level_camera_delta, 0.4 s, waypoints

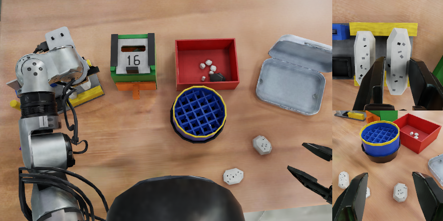R 251 532 45, -72 40 56, 64 9 76, 49. L -203 633 253, -11 96 27, 91 -1 41, 24. Camera 689, 0 97 25, 100 0 0

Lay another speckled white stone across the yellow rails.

R500500500500500500501 L507496502499498497476
